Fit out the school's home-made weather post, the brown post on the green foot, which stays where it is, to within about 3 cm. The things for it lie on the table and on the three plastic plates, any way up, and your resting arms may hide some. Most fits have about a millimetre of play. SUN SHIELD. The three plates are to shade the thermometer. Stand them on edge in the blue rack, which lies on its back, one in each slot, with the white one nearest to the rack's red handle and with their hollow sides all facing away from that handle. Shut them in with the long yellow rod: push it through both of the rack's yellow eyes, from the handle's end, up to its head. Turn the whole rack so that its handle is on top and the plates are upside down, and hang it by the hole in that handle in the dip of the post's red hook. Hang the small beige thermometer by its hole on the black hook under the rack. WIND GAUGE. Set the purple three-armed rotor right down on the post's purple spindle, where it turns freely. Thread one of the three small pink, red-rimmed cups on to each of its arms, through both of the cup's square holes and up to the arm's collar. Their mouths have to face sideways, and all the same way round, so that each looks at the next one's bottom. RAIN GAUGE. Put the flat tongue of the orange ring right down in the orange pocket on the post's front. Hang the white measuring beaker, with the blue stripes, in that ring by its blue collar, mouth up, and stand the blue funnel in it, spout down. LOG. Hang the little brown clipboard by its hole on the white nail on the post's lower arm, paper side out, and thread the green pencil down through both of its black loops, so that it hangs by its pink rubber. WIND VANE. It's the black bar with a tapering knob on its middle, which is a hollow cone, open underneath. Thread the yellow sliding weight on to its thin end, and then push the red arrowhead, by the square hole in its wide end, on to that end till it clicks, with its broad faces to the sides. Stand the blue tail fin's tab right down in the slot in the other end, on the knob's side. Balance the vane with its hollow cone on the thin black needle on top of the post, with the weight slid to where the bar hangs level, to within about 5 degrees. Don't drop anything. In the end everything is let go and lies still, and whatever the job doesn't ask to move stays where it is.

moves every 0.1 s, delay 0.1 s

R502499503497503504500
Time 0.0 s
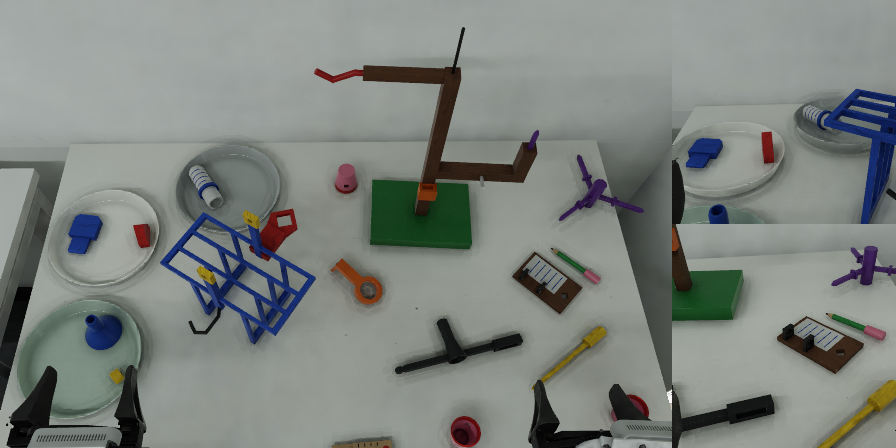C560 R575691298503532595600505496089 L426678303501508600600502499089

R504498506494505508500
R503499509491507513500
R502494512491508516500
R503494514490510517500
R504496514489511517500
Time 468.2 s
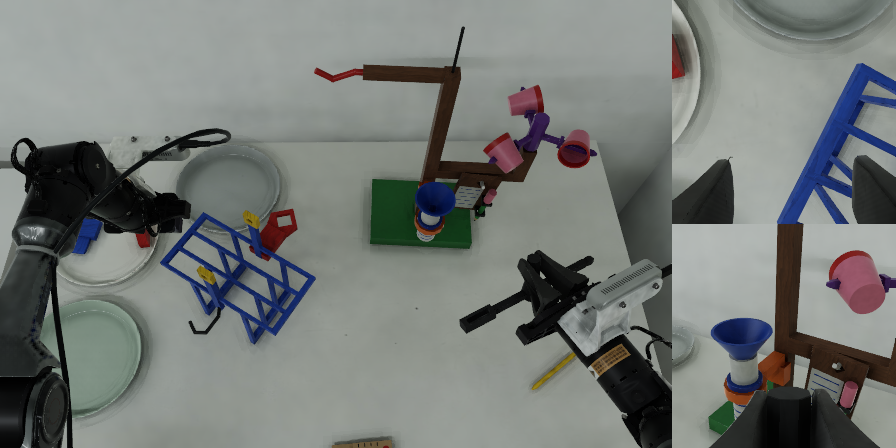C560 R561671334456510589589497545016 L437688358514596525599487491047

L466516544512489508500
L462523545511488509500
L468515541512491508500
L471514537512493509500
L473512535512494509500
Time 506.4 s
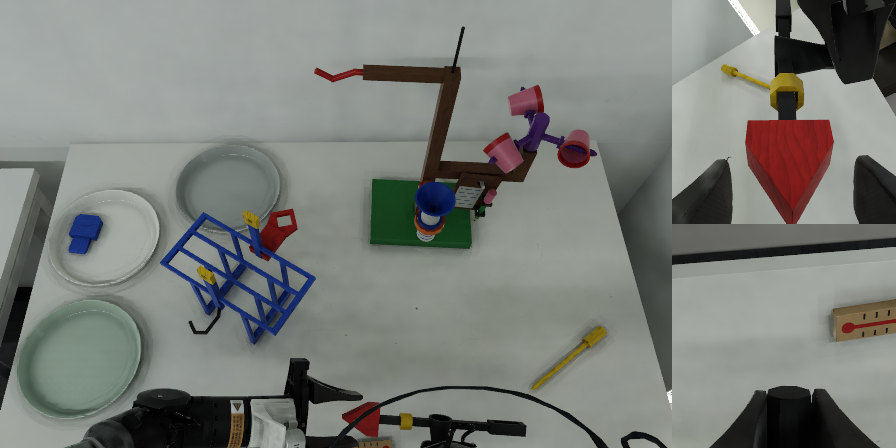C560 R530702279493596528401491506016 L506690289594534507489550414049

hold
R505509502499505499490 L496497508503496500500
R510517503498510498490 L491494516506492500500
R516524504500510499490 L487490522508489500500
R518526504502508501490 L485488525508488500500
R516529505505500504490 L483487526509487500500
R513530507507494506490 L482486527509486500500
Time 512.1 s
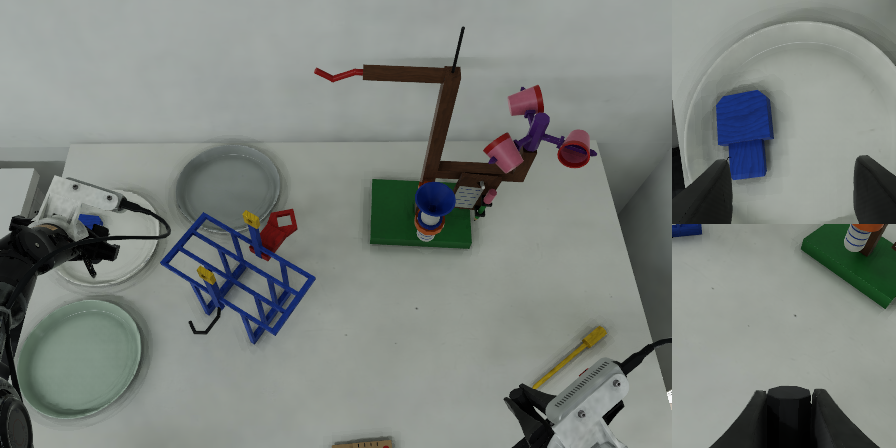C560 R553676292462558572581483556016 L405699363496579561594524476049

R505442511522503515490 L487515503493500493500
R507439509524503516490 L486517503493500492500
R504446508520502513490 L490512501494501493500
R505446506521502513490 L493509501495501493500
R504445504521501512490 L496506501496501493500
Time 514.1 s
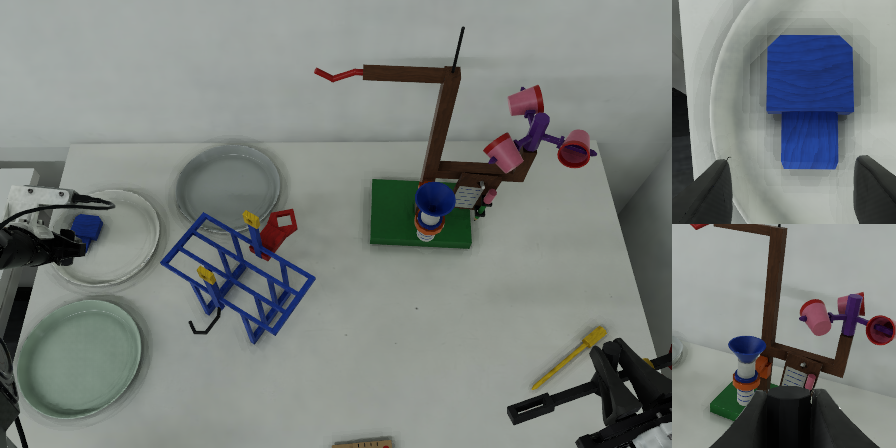C560 R567647297471510595595489530016 L390716367505586550599502487049

R492475498510495500490 L510490497499505498500
R491475498510495500490 L508491497500504498500
R492479498508496501490 L505492498
R493486498505497501490 L503494499
R496493500 L501497500
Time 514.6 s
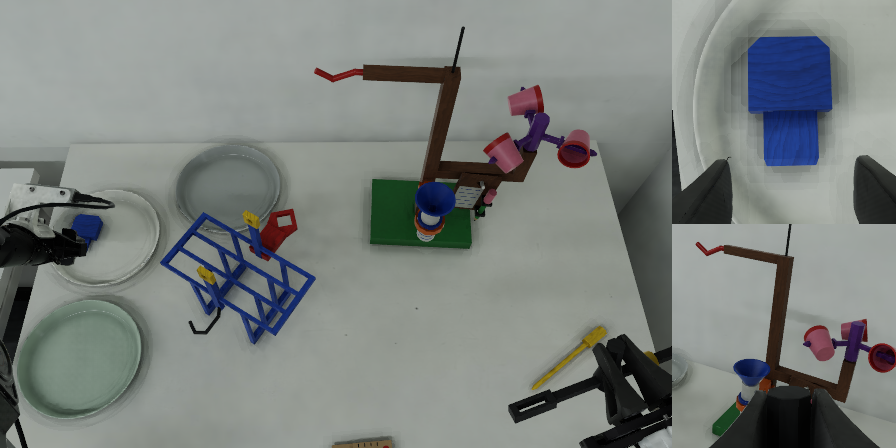C560 R566642296468503595594488532016 L392715366509587549599499483049

R498498501
hold
hold
hold
hold
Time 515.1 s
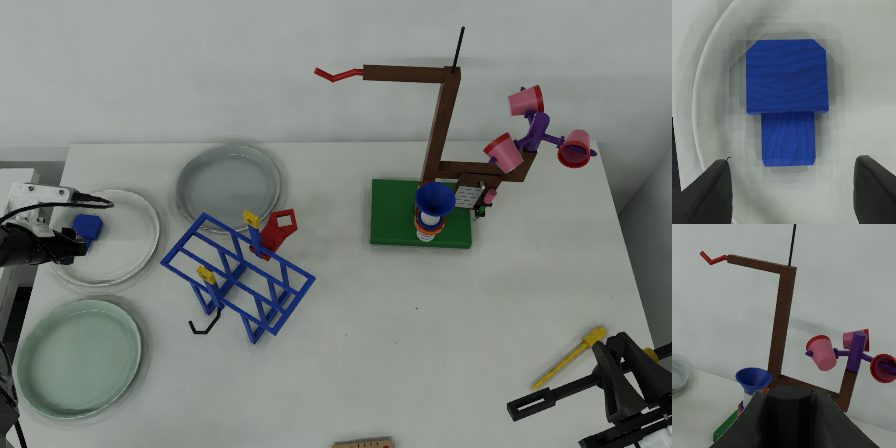C560 R565640296468502595594487532016 L392714366509586549599499483049

L502506506500500501500
L505512512501500502500
L504513511
L504517511
L503517510
L502517510
L502513507
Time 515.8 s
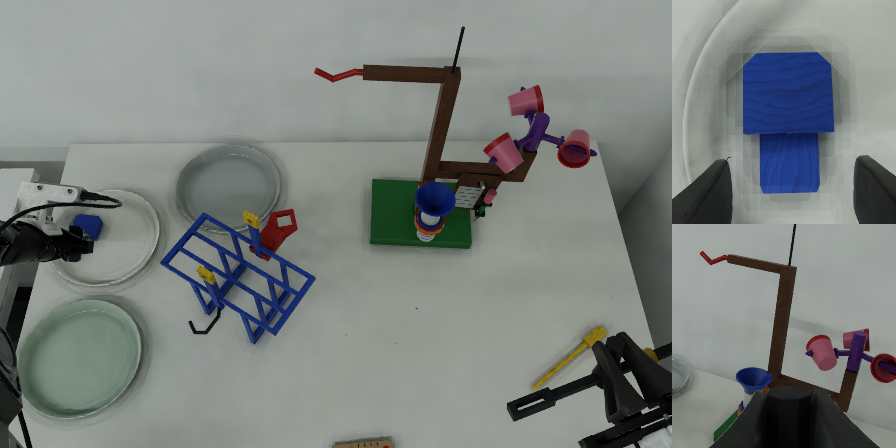C560 R565640296468502595594487532016 L393718370508586550599500483049

L501511506
L501510506
L501511506
L501512506
L501511505
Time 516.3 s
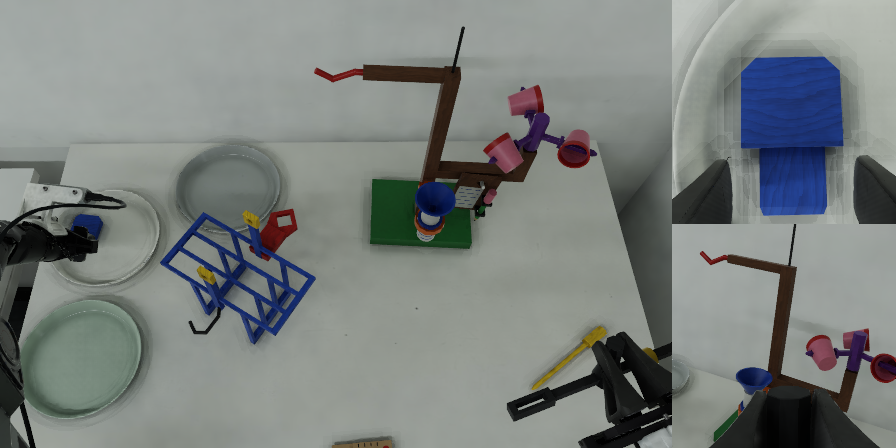C560 R565640296468502595594487532016 L393721371508586550599500484049

L501508503
L501506501499500500500
L501504501
L501504501
L501504500
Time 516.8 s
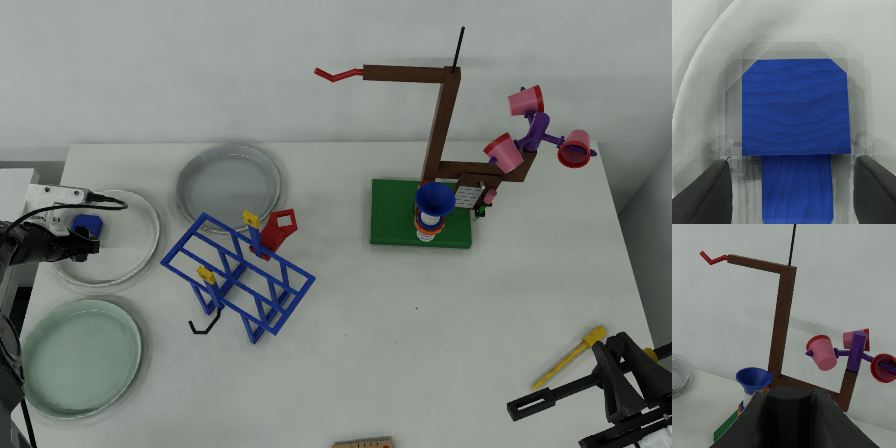C560 R565640296468502595594487532016 L392723372508586550599500484049

L502504499
L502504499
L502503499
L501502499
hold
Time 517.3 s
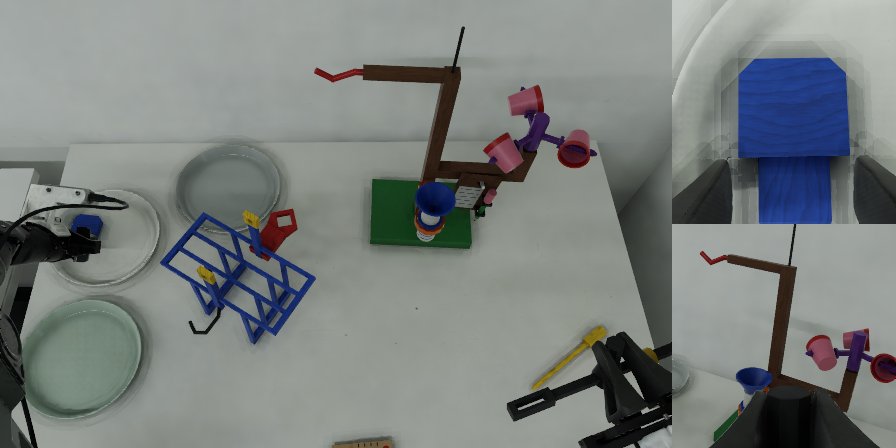C560 R565640296468502595594487532016 L393724372508586550599500484049

hold
hold
L500501499500500500471
L499501499500500500471
L499501499500500500483
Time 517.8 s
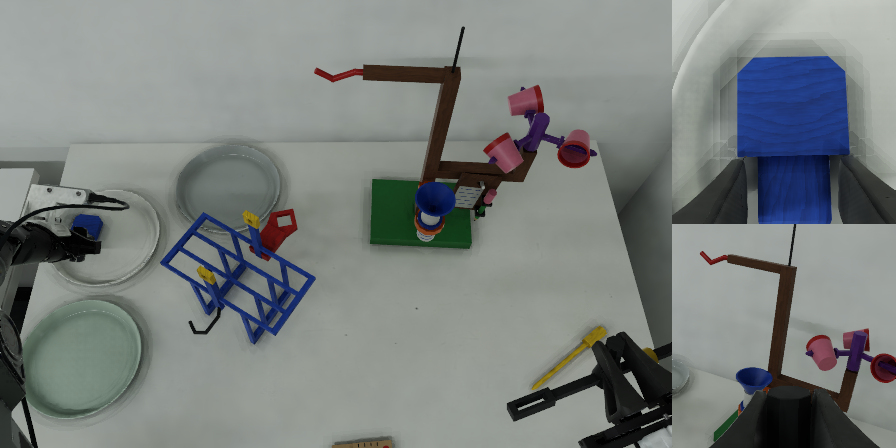C560 R565640296468502595594487532016 L393724372508586550599500483033

L499501499500500500491
L500501499500500500491
L500501499500500500491
L497484497
L495467495500499500490
L504460498500506503490
L511458502501512506490
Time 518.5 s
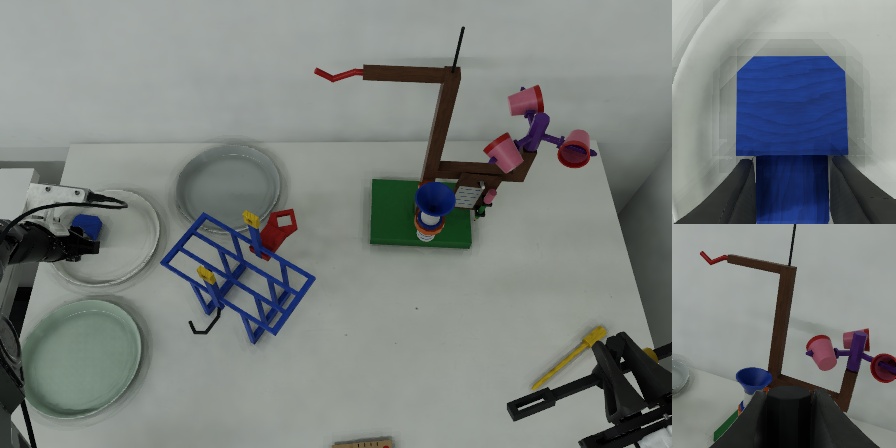C560 R565640296468502595594487532016 L393720371509587548598500482029

L517462505500517509490
L521465504500520511490
L524466504500522512490
L525466504500522513490
L526466505500522513490
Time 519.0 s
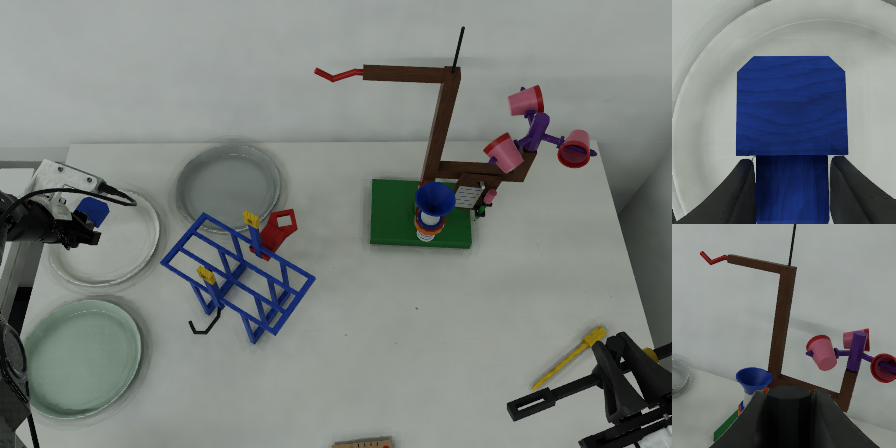C560 R565640296468502595594487532016 L400708372510589545591510460029

L528466505500522513490
L530466505501522513490
L531466505502521513490
L532467505503521513490
L532467505503521514490
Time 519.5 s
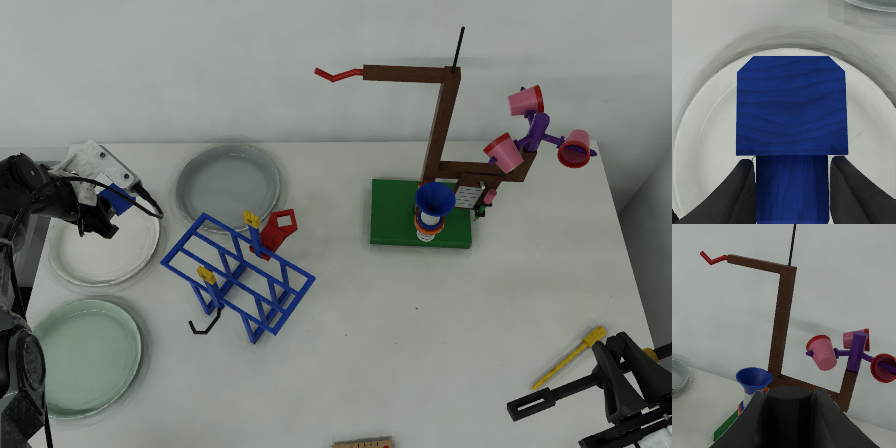C560 R565640296468502595594487532016 L412698373510590542571523434029

L533467505503521514490
L534466505504520514490
L534466505505520514490
L534467505506519515490
L534468505507519515490
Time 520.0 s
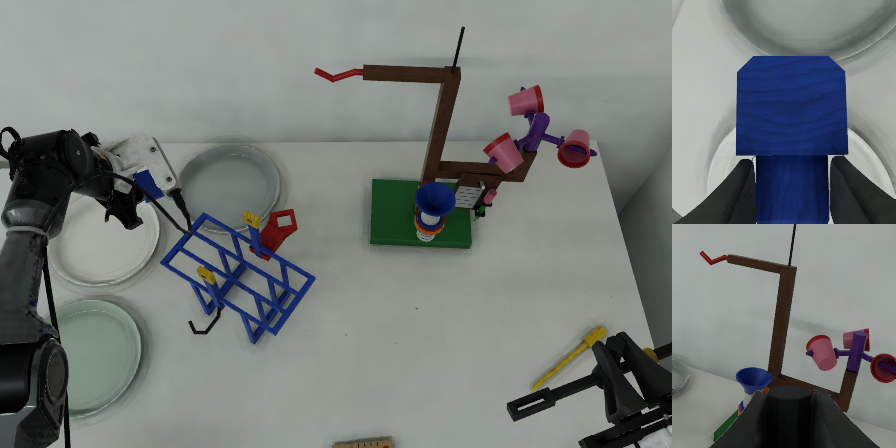C560 R565640296468502595594487532016 L427687374507591541544534417029

L534468505507519516490
L534468504507519516490
L533469503508518517490
L532472503508517517490
L531473504509517517490
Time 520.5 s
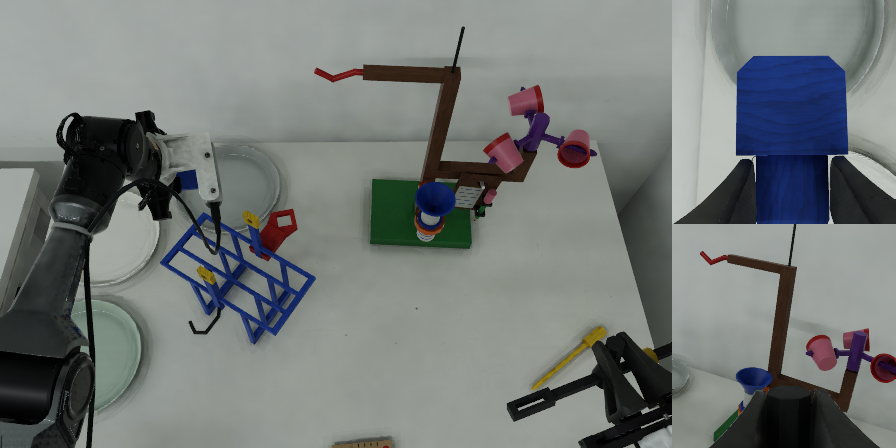C560 R565640296468502595594487532016 L443679375502589545511545411029

L532477504508517518490
L532481504508517518490
L533481503509516519490
L534482503510516519490
L536482501510514519490
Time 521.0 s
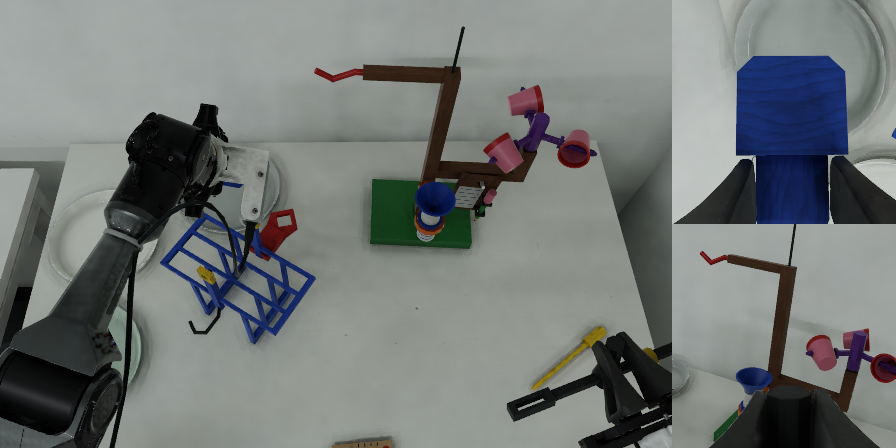C560 R565640296468502595594487532016 L460673373497586552479550416029

L537481499511513518490
L525484501510508514490
L523490498509507515490
L525495495508508517490
L519497496508506516490
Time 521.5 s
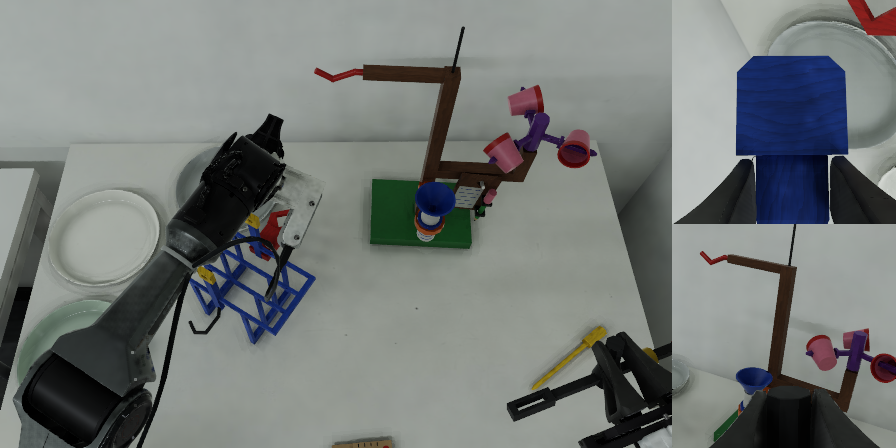C560 R565640296468502595594487532016 L475671370492580559455550426029

L523501492508507516490
L523503489508507517490
L521502491508506516490
L522504489509506516490
L521506487509506517490
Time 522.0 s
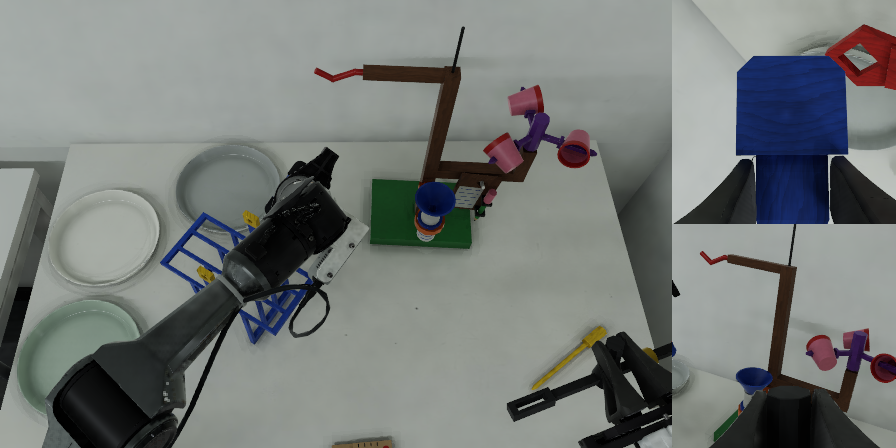C560 R565640296468502595594487532016 L488675363487576564437544435029

L520507486509507517490
L521508485510508516490
L522509486511509515490
L524509487512510515490
L517502494511508511490
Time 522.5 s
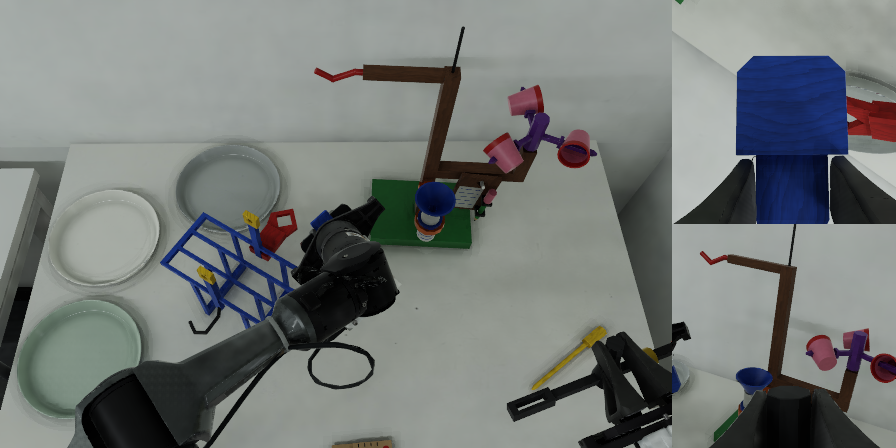C560 R565640296468502595594487532016 L499683353483570569423535446029

L516503493511509511490
L516505490511510512490
L517507489511510513490
L521510487511513514490
L521510486512515514490
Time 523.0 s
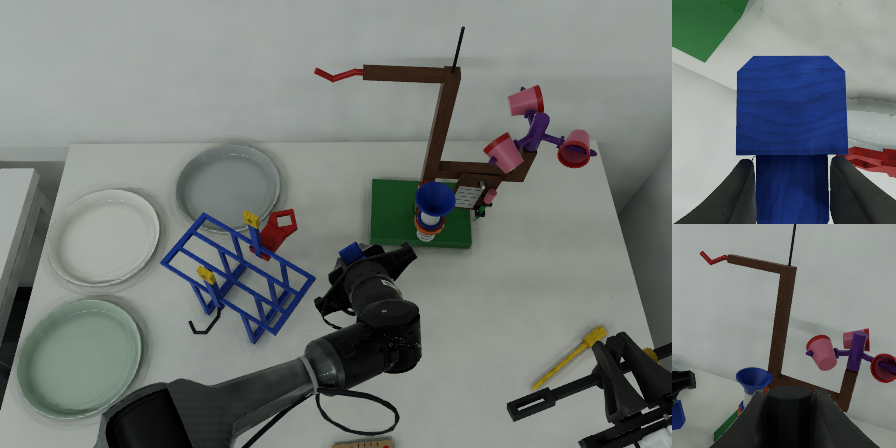C560 R565640296468502595594487532016 L508691344487565575413528460029

L515506491512512513490
L516507490512514513490
L517509489512516514490
L512503494511513512490
L512505495511514513490
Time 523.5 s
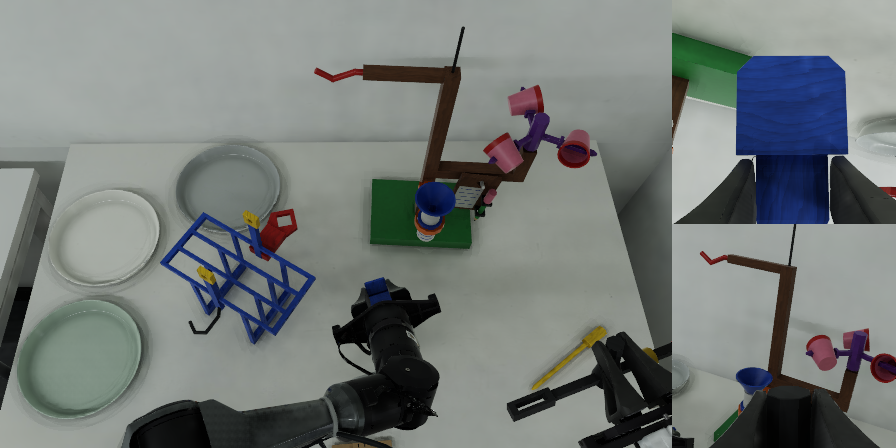C560 R565640296468502595594487532016 L517700335495560580403518481029

L512505496512514513490
L509502498512511511490
L508502499511511511490
L506500501511510510490
L503497503511508509490
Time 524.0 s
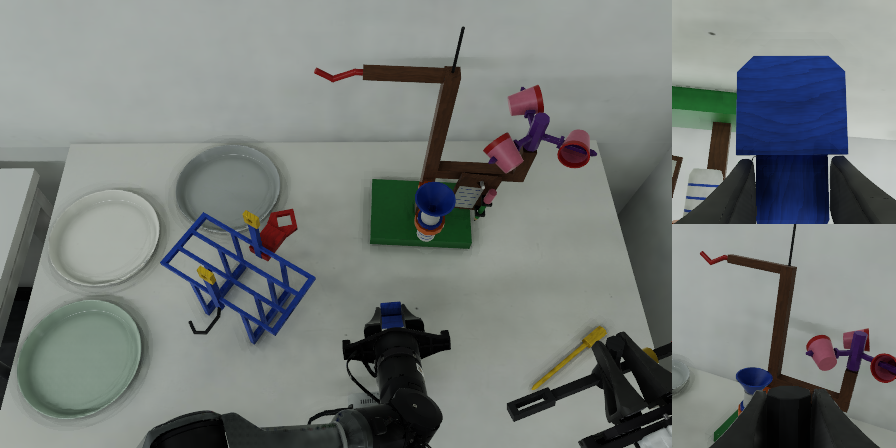C560 R565640296468502595594487532016 L521708330503557582400508498029

L502497505511506507490
L501496507510504506490
L501495508510503505490
L499494508510501504490
L499494508509500503490
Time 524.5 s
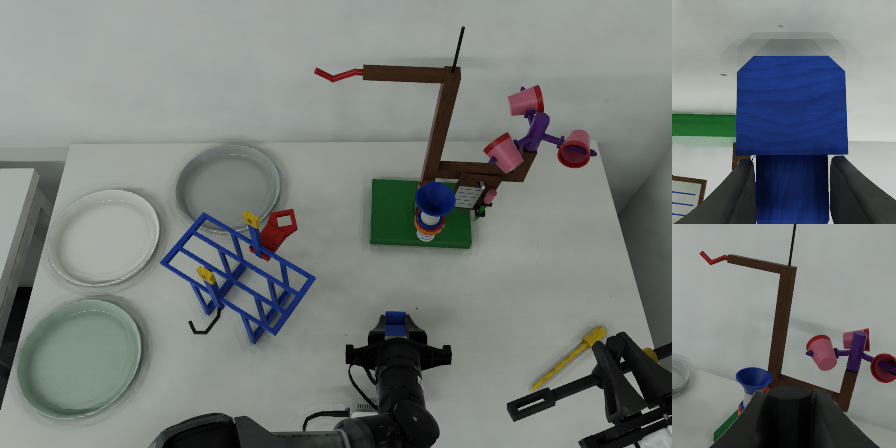C560 R565640296468502595594487532016 L523713329507556582400503506029

L498494508509500503490
L498494509509500503490
L498493509509500503490
L498493508509500504490
L497493508508500504490
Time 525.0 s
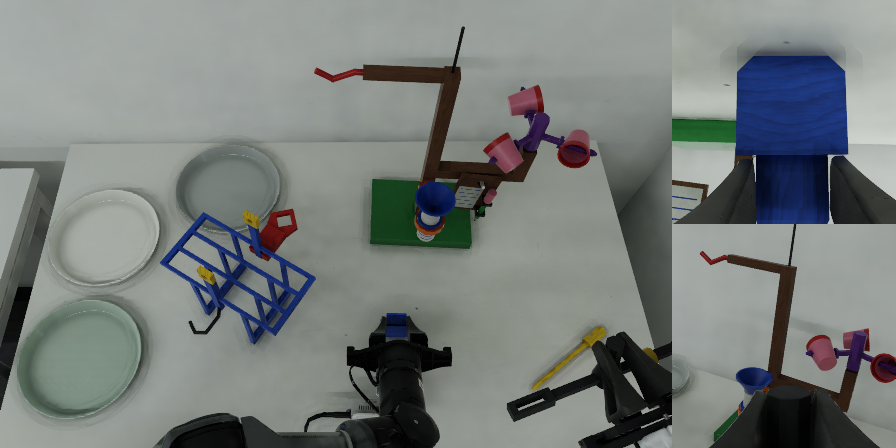C560 R565640296468502595594487532016 L523714329507556583400504506029

L497492508508500504490
L497492508508500503490
L497493508508500503490
L497493507507500503490
L496493506505499503490
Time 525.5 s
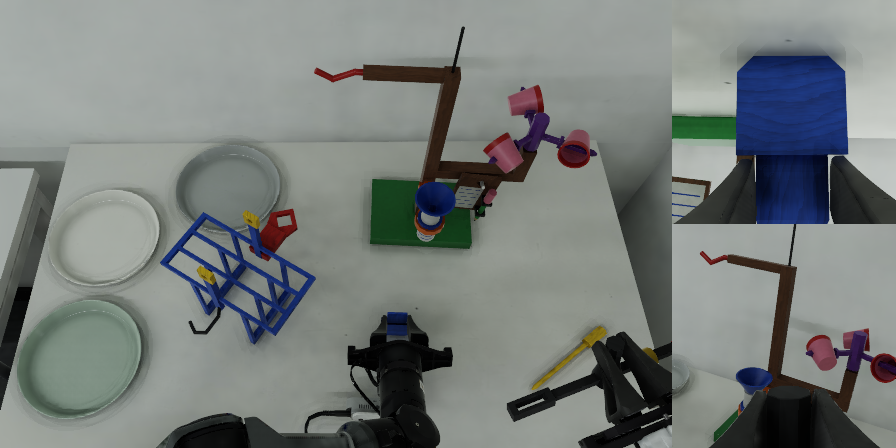C560 R565640296468502595594487532016 L524714330507553584400503507029

L496493504504499502490
L497493503503499501490
L499494502
L500495501
L500497501
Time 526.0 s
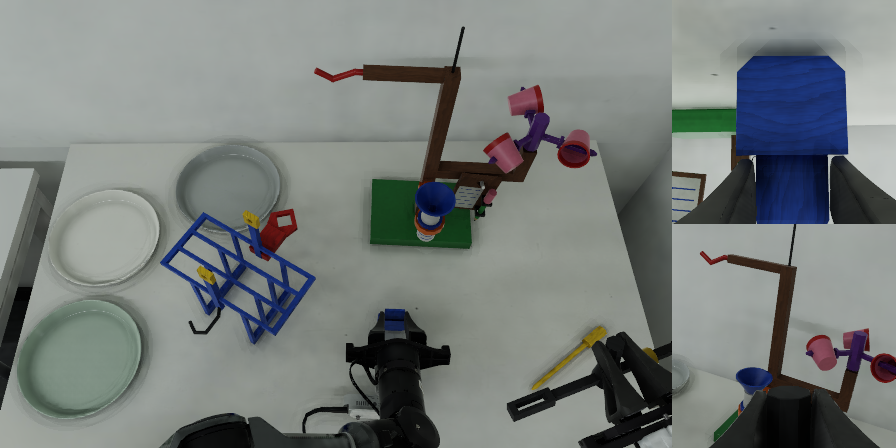C560 R565640296468502595594487532016 L523713331505550586400500506029

L500497500
L501497500
L501498500
L501498500
L501498500
L501498500
L501498500
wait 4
L500501501
L499503502
L498505502
L498507502499499500490
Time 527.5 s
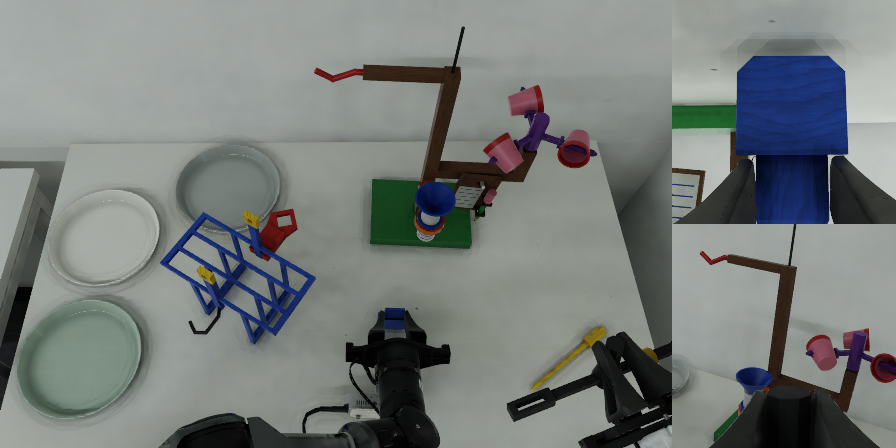C560 R565640296468502595594487532016 L523713331505550587400500506029

L498507501
L499507500
L499507500
L499507500
L498508500
L498508500
L498507500
L499504500
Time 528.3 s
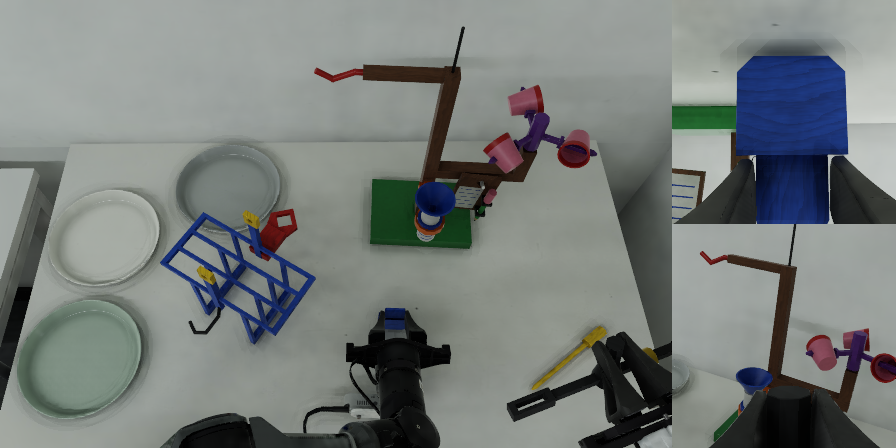C560 R565640296468502595594487532016 L523714331505550587400500506029

L500503500
hold
hold
hold
L500501500500501500518
L500501500500501500518
